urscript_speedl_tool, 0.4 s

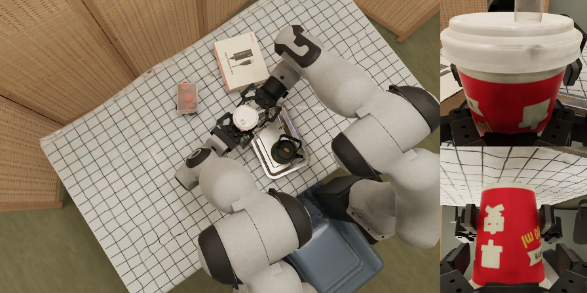R 103 1061 261, -65 28 -71, 74 0 -68, 85. L 99 1096 264, 67 25 70, 72 0 -69, 61. Camera 1198, 0 99 15, 100 0 0

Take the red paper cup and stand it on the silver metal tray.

speedl(in_tool([-0.007, 0.001, 0.020, 0.00, 0.00, 0.00]), a=5) # right
rq_move(1) # right
speedl(in_tool([0.000, 0.000, 0.000, 0.00, 0.00, 0.00]), a=5) # left
rq_move(72) # left
